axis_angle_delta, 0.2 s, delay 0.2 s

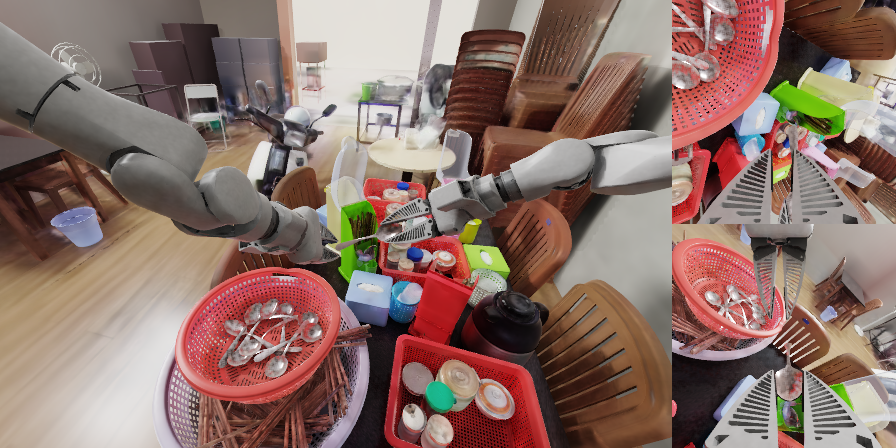R 563 -98 359, 28 73 -62, 79 19 58, 35. L 524 36 339, 57 -42 -70, 80 13 58, 26. Base. Camera 53 25 746, 81 1 -58, 1 -100 1

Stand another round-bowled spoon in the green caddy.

right position: 0.8 -1.4 -0.2; rotation: -0.96 0.00 0.28 6.4; gripper: 0.0
left position: -1.4 1.2 -1.1; rotation: 0.34 0.70 0.63 4.3; gripper: 2.7
base: 0.0 0.0 0.0
